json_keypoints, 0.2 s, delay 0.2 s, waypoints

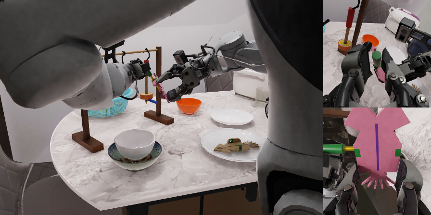R 406 28 194, 59 65 -47, -14 -50 -86, 60. L 448 65 263, 46 -89 1, -82 -42 39, 13. Camera -193 560 407, 71 -63 -32, -66 -75 0
{"right": {"points": [335.1, -50.6, 251.1, 411.6, 47.7, 228.7, 400.6, 7.9, 159.9]}, "left": {"points": [393.2, 172.1, 262.3, 434.6, 58.5, 269.8, 461.9, 72.5, 256.8]}}

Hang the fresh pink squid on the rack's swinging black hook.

{"right": {"points": [334.7, -50.6, 251.0, 410.0, 43.8, 221.9, 401.1, 11.8, 166.6]}, "left": {"points": [391.4, 166.2, 253.9, 438.7, 55.5, 257.5, 455.1, 64.1, 249.8]}}
